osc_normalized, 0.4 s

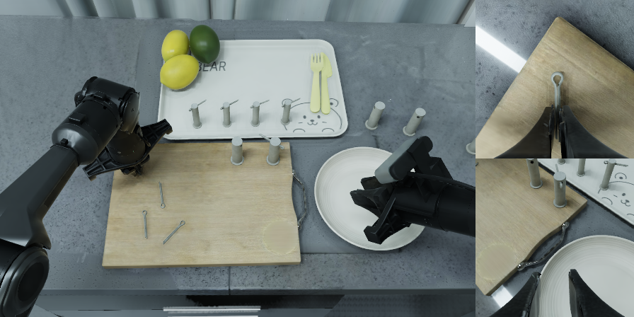R 289 -161 140, 48 57 -67, 75 -66 -3, 19. L 382 211 33, 11 6 -99, 63 -77 2, 3. Camera 5 11 705, 51 2 -86, 3 -100 -1

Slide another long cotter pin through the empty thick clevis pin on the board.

[0.010, 0.116, 0.020, 0.154, 0.163, 0.004, 0.63, 0.008, -0.125, 0.060, -0.015, -0.100, -0.433, 1.00]
